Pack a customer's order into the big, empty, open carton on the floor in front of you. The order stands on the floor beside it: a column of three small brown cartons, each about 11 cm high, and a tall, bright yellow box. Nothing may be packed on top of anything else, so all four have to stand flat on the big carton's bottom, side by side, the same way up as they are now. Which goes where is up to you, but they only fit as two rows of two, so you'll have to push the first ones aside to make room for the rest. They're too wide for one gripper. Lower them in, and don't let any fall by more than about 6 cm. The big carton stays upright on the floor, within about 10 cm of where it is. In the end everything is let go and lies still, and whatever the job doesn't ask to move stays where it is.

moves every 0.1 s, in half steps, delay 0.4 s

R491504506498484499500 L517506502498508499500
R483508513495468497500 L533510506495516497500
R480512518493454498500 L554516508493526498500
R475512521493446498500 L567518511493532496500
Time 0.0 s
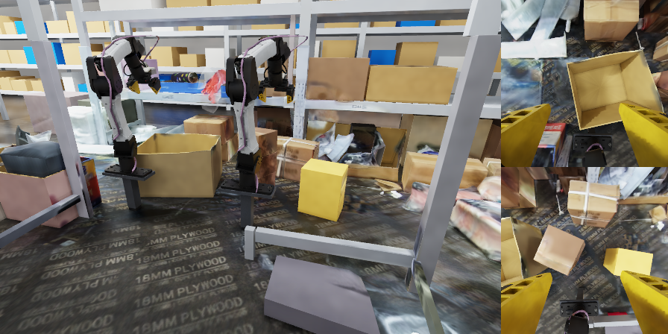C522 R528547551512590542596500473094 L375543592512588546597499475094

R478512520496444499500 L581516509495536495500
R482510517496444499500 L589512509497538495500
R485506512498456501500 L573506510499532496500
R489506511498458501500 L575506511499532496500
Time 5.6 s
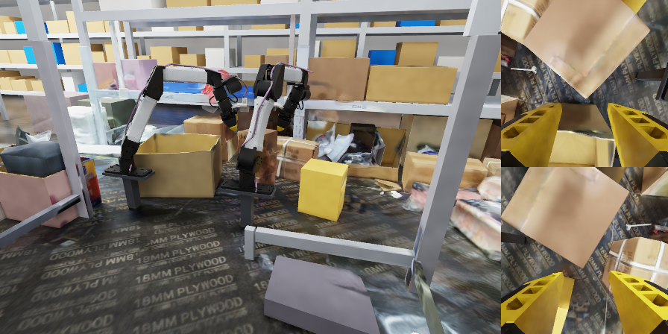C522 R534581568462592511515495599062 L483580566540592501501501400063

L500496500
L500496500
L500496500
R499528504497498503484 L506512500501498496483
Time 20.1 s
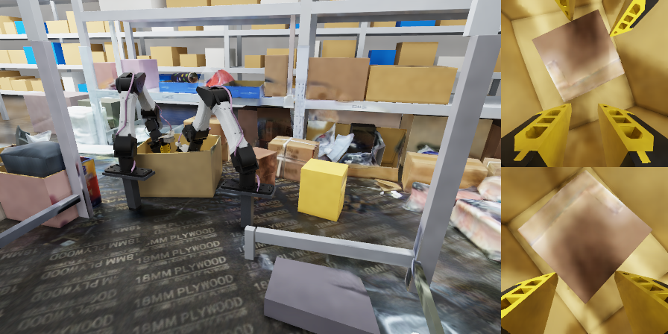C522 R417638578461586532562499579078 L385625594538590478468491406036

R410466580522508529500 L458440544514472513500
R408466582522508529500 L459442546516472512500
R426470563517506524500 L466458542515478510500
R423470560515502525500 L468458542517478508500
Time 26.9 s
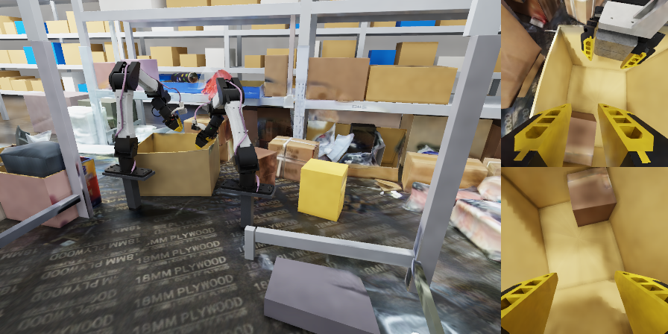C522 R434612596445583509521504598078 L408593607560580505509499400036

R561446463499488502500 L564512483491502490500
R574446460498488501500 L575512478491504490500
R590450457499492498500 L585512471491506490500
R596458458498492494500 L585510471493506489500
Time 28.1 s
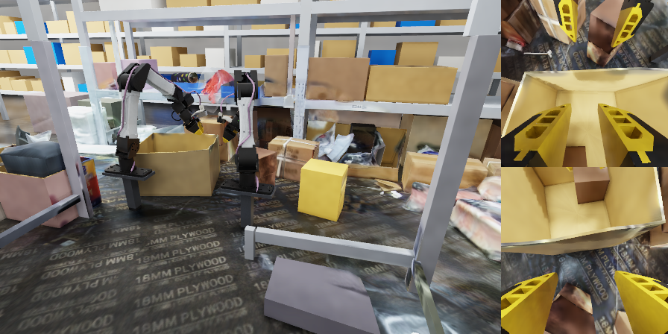C522 R469602591447584507513500599078 L437595598565576494497494400036

R571480454498490494500 L574504482502502493505
R554476461499492496500 L561502488505502495500
R555480458497494497495 L561500490507500494506
R554486455495492497495 L564498493506500492506
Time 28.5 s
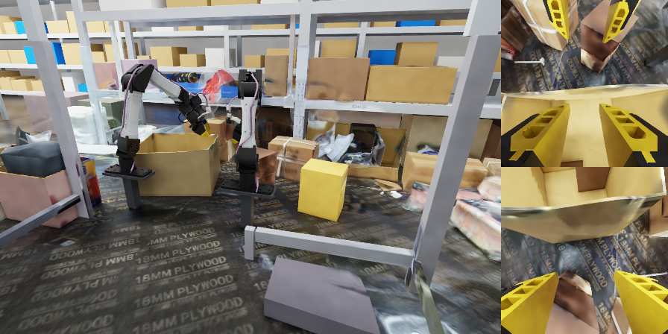C522 R481603589450586507512499599074 L447597593566574490493493401042

R563490448493492498500 L574500489506500492500
R548486456494494500500 L560500492506500492500
R552492453492496500500 L558502486506500492507
R551500451492496500500 L558504486504500493507
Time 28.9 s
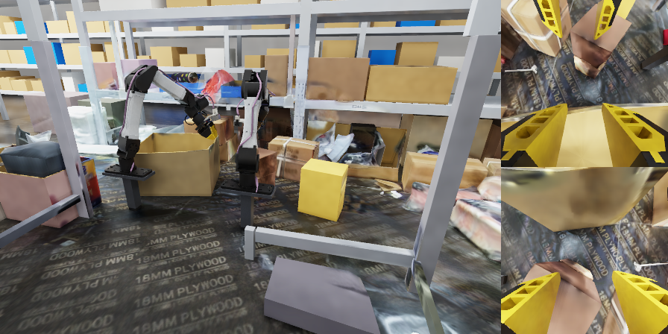C522 R492605586452588506511499599070 L456598587566574486488492401049

R560506445488496501500 L567508480504502493500
R543504451488496501500 L552508486503500495500
R545502453488498503493 L551508482504500493505
R549506450488500503493 L551506482504500493505
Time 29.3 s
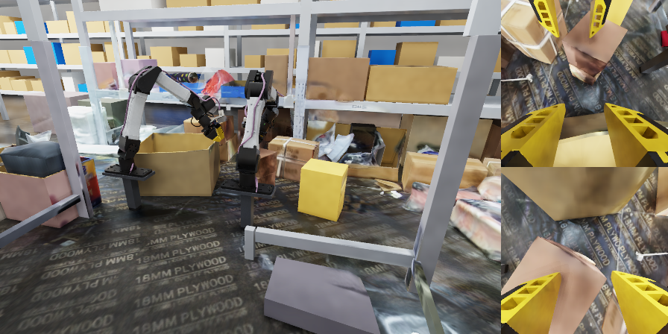C522 R503606583454588506511499599069 L464599583567573485484493401055

R556508446486502504500 L556510477504502493500
R565510439486504504500 L556518470503502495500
R559510441486504504500 L554516471503502495500
R543506445489502505500 L548510479502500493500
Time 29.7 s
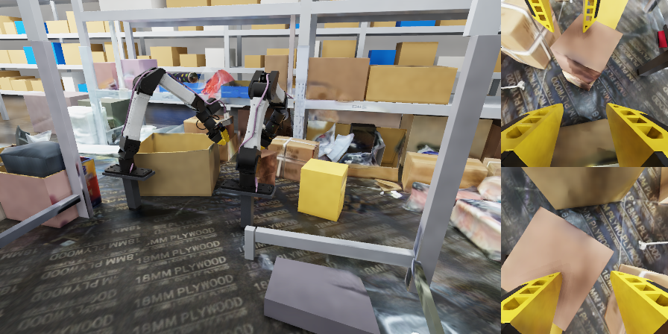C522 R513607579455589506512499599064 L471601577567572482481493402060

R523504455489498505500 L538502494504498493500
R518506458489498505500 L531500500504498493500
R516508460486498504500 L529500501504498493500
R518508460486500504500 L529502499504498493500
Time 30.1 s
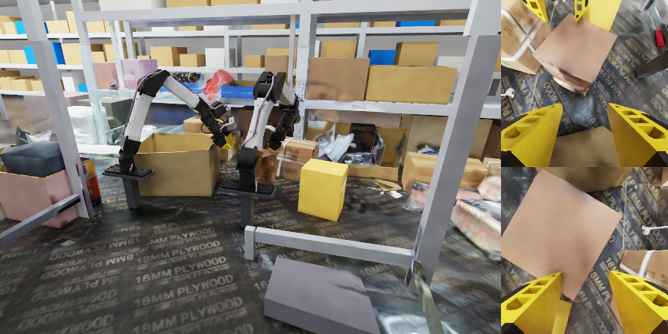C522 R526609574456590508516499599062 L477605571565572478477492403061

R513504463489500505500 L528502497502498493500
R504496470491500505500 L527502499502498493500
R494488477493498504500 L521500503504498493500
R489480480493498504500 L519496507506498492500
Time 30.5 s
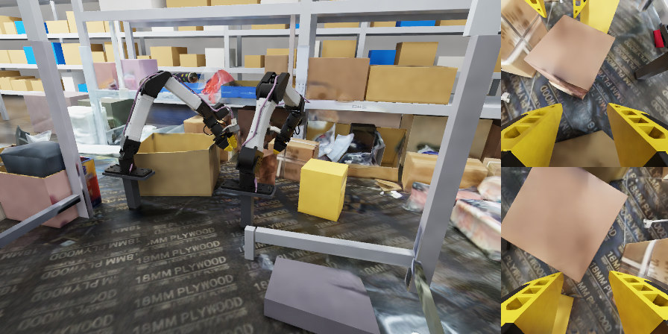C522 R531610571457590508517499598062 L480606568566572478476492403061

R487474483495498503500 L517494508506500492500
R485468483497498503500 L515496509509500494500
R485468483 L514496507507500494500
R485470483 L514496507507500494500
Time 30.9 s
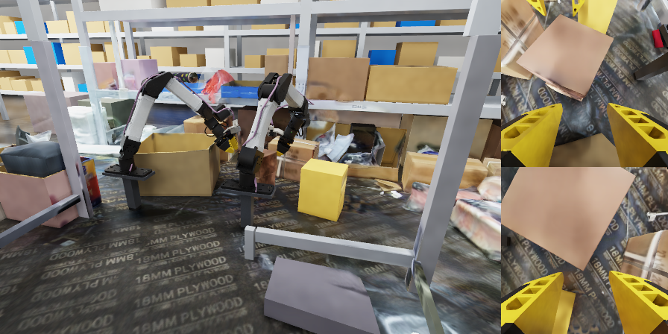C522 R535612569458590508518500598062 L481607567566572477475492404061

R485470483 L512496505505500495500
R485470483 L507498504
R485470483 L505500503
R485470483
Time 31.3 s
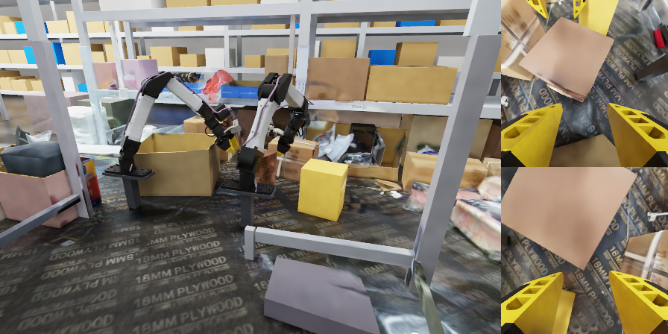C522 R535612569458591508517499598062 L482607567566571478475494403061

R486470485
R489476489
R492486492
R495496497
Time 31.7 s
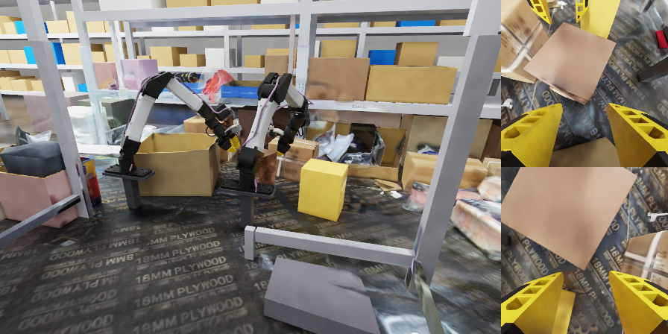C522 R535611568458591508517500599062 L483607568568570479474496403061

hold
R501502504
R503502503
R503502505
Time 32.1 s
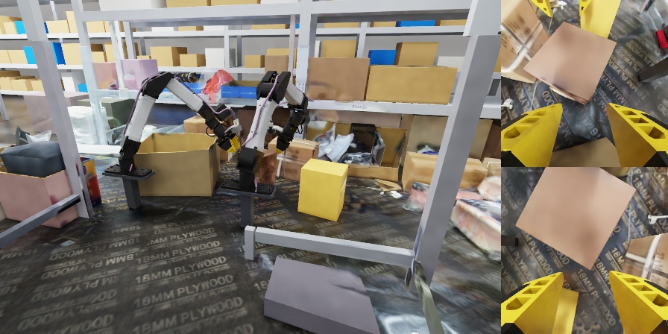C522 R533608566457590506517501598062 L483607568568570479474496403061

R502502506
R502502506
R501502504
R503502503
R501502504
R506530513504500499484 L496522499499496502484
R510560520504500499484 L493546498497492503484
R512584524504500499491 L491566498495488503491
R497598511499500502485 L490582492494488508486
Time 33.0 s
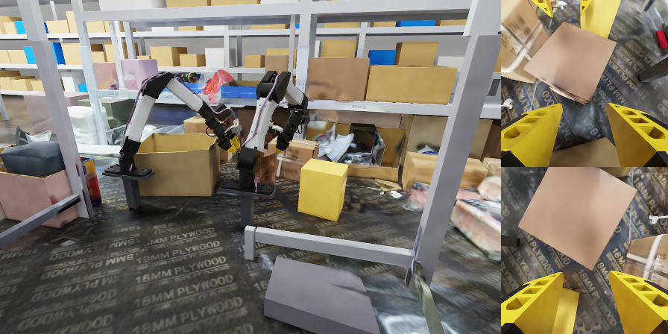C522 R533607566457590506517502598062 L483607568568570479474496403061

R482592501495500505485 L494578493494490508486
R475576498497500505492 L499564496497492503492
R478558502 L499544498498494501500
R477526500497502503492 L502514499498496501492
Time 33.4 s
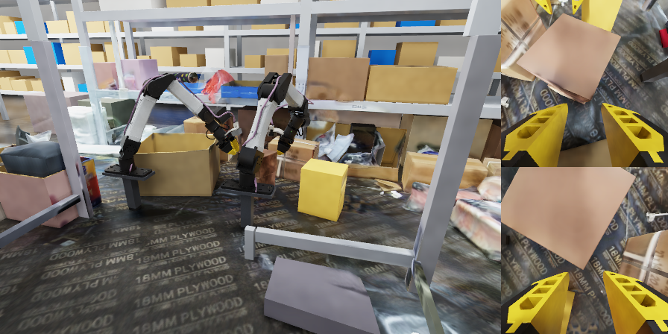C522 R535613569459591508517499599043 L483612568568571480477495403043

R474500497497504505492 L507490502498496501492
R481492493495504505495 L509482504502498499495
R487490489 L512482507505500497500
R492486486497502503500 L510486508505502497500
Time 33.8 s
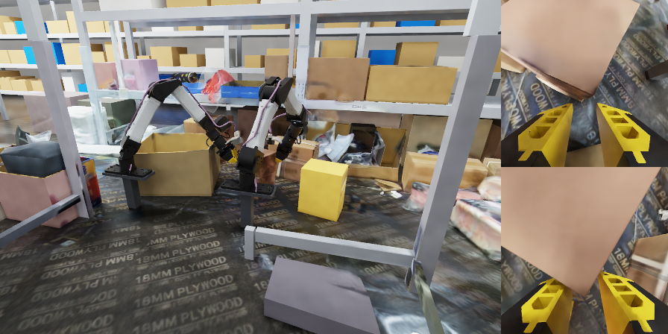C522 R533622569458591507516500599031 L483622567566573480479492402030

R494484485 L508488506505502497500
R494484485 L506490507505502497500
R493486488 L503494503
R493488489 L501496502
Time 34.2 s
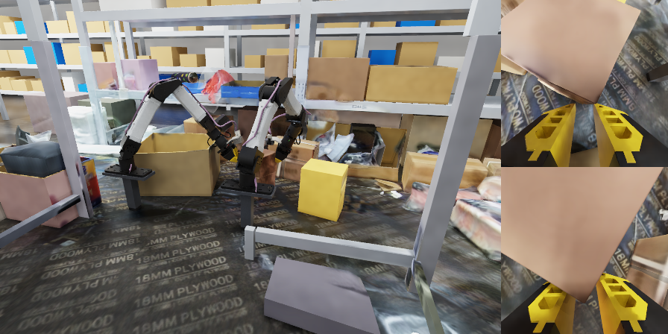C522 R533622569458591507516500599024 L485621567567572481480493402024

R494488491 L501496504
R494490491 L501496502
R494496491 L501496502
R496502493 L501496502
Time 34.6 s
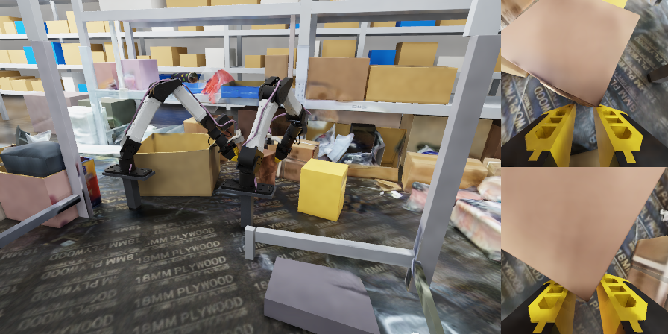C522 R532621568458590506516501599024 L485620567567571481479494402024

R497504497 L501496502
L501496502
L501496502
hold
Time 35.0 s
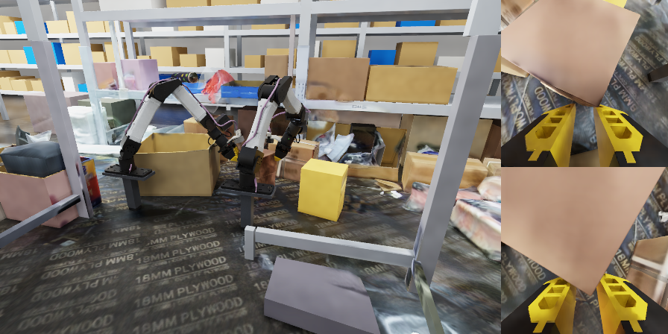C522 R532620567458590506516501599024 L485620568567572482479495402024

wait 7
R469498500500498515500 L522478505503502487500
R438494500499496527500 L545458507505504474500
R430492500498496530500 L552454507504506470500
R429462498498498530492 L547420504504512462492
R425430497496502530492 L546386502504516451492
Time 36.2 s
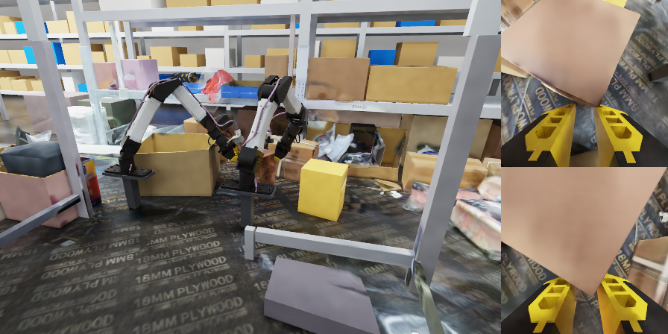C522 R532620567457590506516501599024 L486620568568571482478496402024

R417400497494506533492 L540358502503522448493
R417402497496504530500 L546360494505522449500
R413384500500506531500 L545338490506528447500
R415406500500504531500 L545356484506526453500
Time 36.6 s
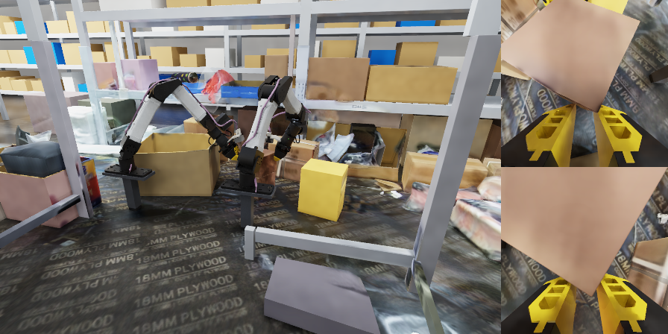C522 R531619567456590507517501599022 L486619569569570482479496402021

R402394503499506535500 L531346485505526455500
R407412508501504535500 L536360486507524457500
R398392513503504534500 L525342491508524459500
R406406513505504534500 L532356489508522459500
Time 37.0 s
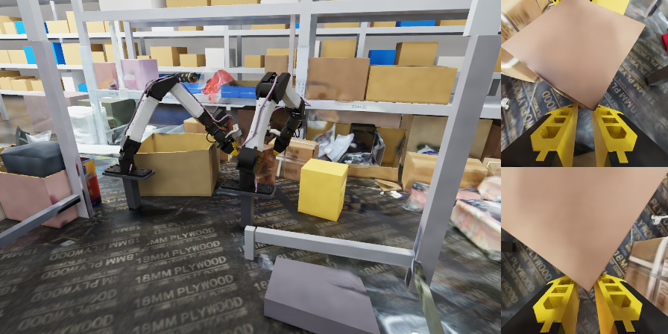C522 R530611567456590507520502598018 L484613571573566480477495403018

R393386516505502534500 L516342491508522461500
R400404514505502534500 L524358488508522461500
R387386518507500533500 L506346490507522463500
R371374520507500533500 L487336491507520463500
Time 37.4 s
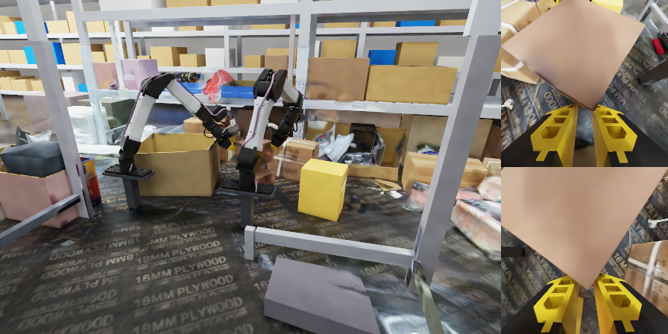C522 R526604567455589506522504597018 L481606572573564477475494403018

R380388517507498533500 L498352486505520464500
R371378520509498533500 L484346488505518465500
R391406510505498534500 L505372480505520465500
R379408514505496534500 L492378477502520468500
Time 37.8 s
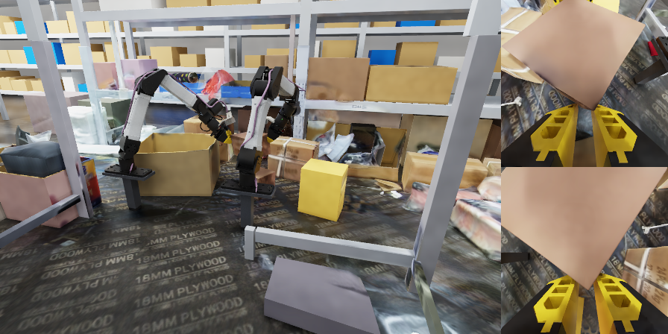C522 R521596569455589506523505597018 L476598574573564477475494403018

R372406518505494534500 L480380478502518468500
R384414516507496533500 L492390477504518468500
R383412519509496533500 L489390476504518468500
R376418516507494533500 L480396472502516470500
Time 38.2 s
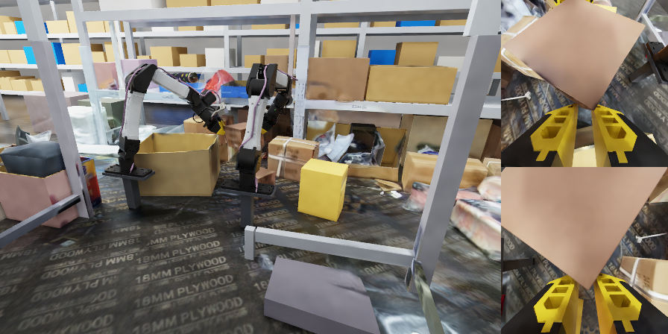C522 R514586571454589506522505597018 L468588576574564479477495403018

R361416523507490533500 L464398472501516471500
R375424521509490533500 L480408472501516471500
R373430519507490535500 L477414469499516471500
R368438517503488536500 L472424464499514471500
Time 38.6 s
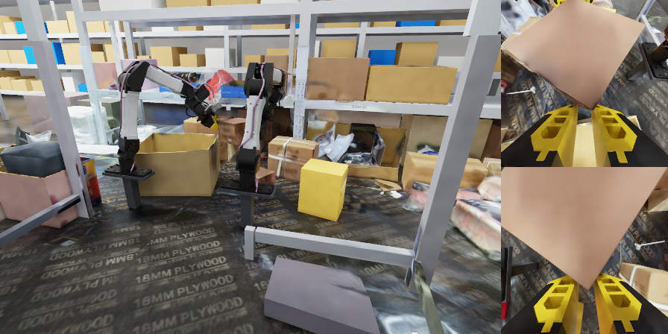C522 R506580573453588504520506598018 L460582578573565481479495402018

R352436521505486536500 L458424466499512471500
R369444520505486536500 L475432467499514471500
R368448519505486536500 L475434467499514473500
R392456514503490536500 L499442467497516472500
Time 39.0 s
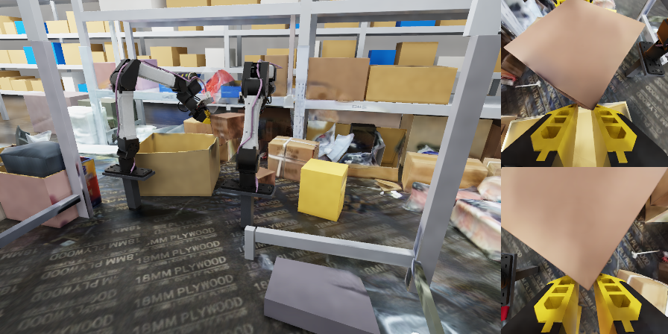C522 R496575576453588504517505598018 L451576579573566484482496402018

R374456517505486536500 L483442467497512472500
R358452517506480538500 L470440467499508471500
R342450519508476537500 L456440468501506471500
R363454516508480537500 L477444469501510471500
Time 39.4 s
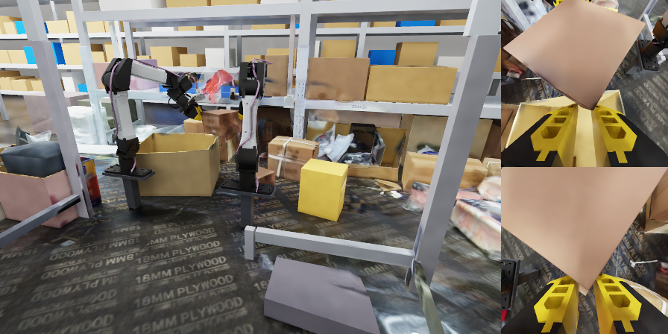C522 R486571578453588502512505599018 L441572579573567487486497401017

R392458506505486536500 L506450467499514471500
R388464505505484536500 L504456470501512471500
R363466514508478537500 L483460474501506471500
R337466519510472537500 L460462473503500472500
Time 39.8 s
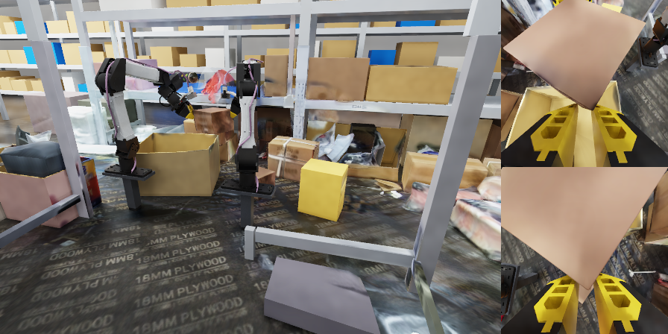C522 R476570580452588499506504600018 L430570579573568492492497400017

R359464515510476537500 L479460477503504472500
R390462507508482537500 L508458477503510472500
R386470506510480537500 L508468483505510474500
R363478514512474536500 L489480490508502475500
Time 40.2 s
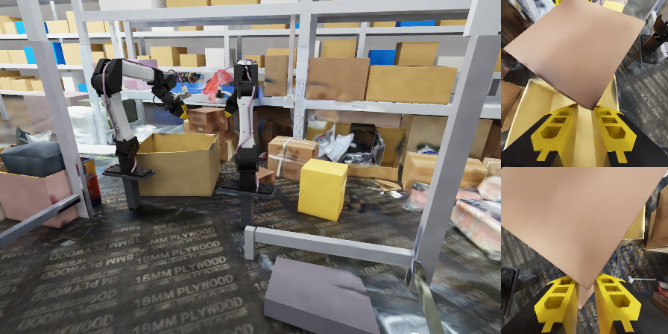C522 R469570581451587496501505600018 L423570578573569496496498400017

R342488519514468536500 L469488492510496477500
R338502520516464535500 L468498498513494478500
R344512519515464533500 L474506505516494481500
R349516517516464531500 L480512511518494481500
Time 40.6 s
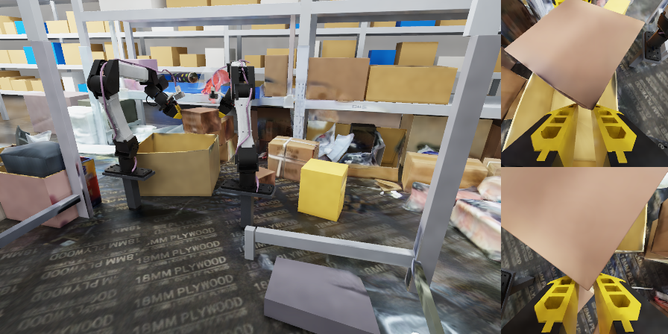C522 R462571583452587494496504600017 L416570577572569500501499400017

R353524516518464528500 L485522521518494483500
R357530515518464528500 L490530525518494483500
R362534510517464526500 L495534528518496483500
R364538509517464526500 L500540531518496483500
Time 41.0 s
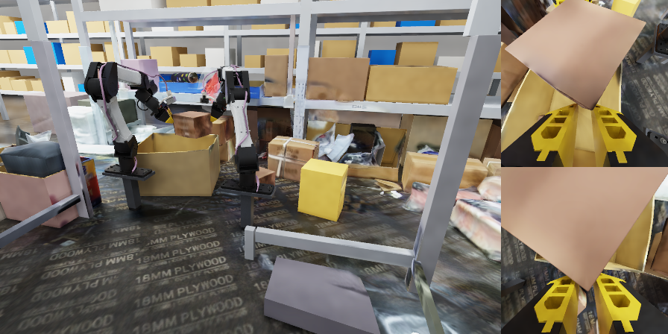C522 R450578587452587491486502599017 L406576576570571509512501401017

R367538505515464527500 L502542532518496483500
R368540502515466527500 L505546536518496483500
R379516495514470527500 L514522536518500481500
R378518493512470528500 L516522535518500481500
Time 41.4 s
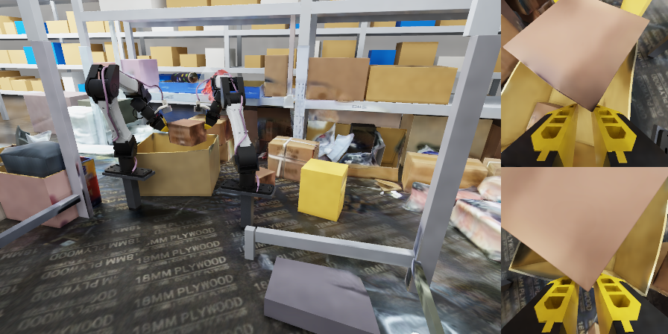C522 R442589591454588488477501597017 L398587577566574515520501402017

R375524490510470528500 L516524535518498481500
R371540489508468529500 L511538534518496483500
R369554483505468528500 L511548532514494484500
R371556481505468528500 L513548534514494484500
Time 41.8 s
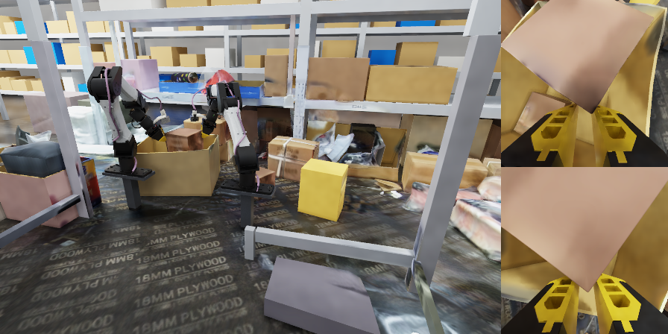C522 R437600594457589487471500596017 L394599578562576518526502403017

R376540479506470530500 L518532537516496481500
R378538479506472530500 L520532538516496481500
R378540477506472530500 L520536538516496483500
R381526474506472530500 L524522537518498483500
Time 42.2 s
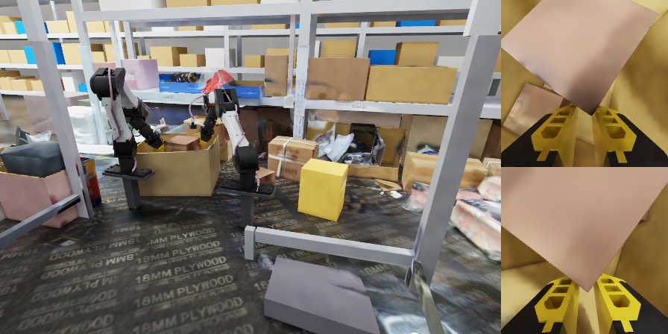C522 R433612596458590485467500594017 L391611578558579521531502405017

R378530470504472530500 L526526528512498484500
R378534470502472531500 L528530526511500487500
R378540470501472529500 L531538523509500487500
R379546464499472529500 L533542516507502488500
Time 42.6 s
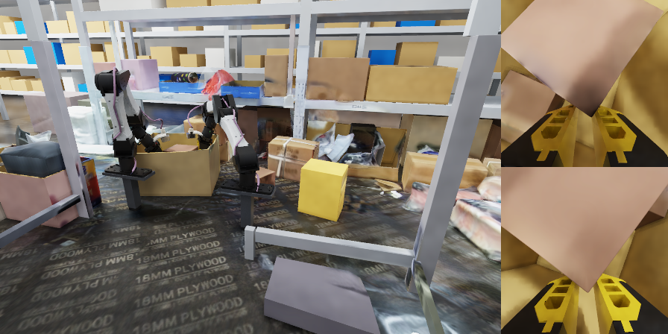C522 R431624597460590483463501593017 L389623577554581521535500406017

R384536461501474527500 L536532511507502486500
R390526461501476527500 L539524512509502485500
R412520472503480520504 L529514507505500488504
R429524475502484514500 L521508501501500489500
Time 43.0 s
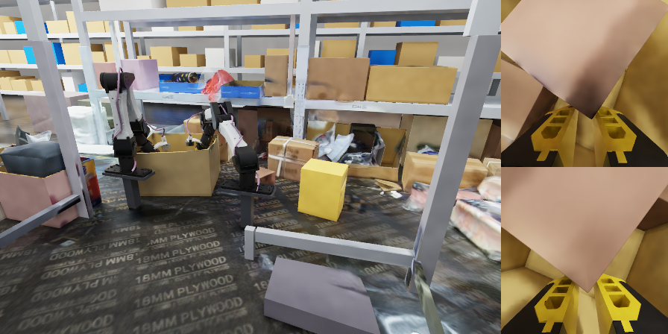C522 R428635598461590481460502591017 L387633576549585519538499408017

R439524473501486512500 L517500502501498489500
R452524476498490509515 L511498495498498492515
R463524479498492507515 L506498492497498495515
R472524481497494505508 L503498487495498495508
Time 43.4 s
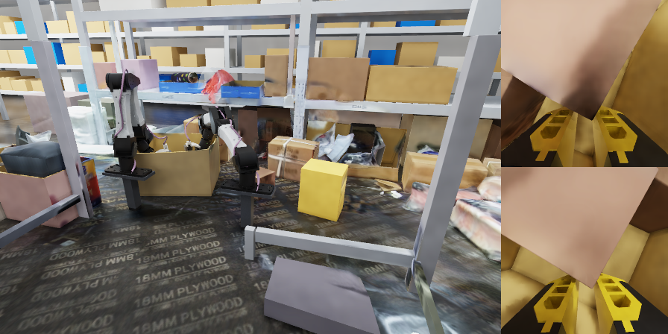C522 R426639599461591483457499590019 L388640573545588516539496408019

R484526486497496503500 L502500483493498496500
R489526489496496501500 L501500479491500496500
R494526491496498499500 L500500477489500499500
R500526492 L498500476489500499500
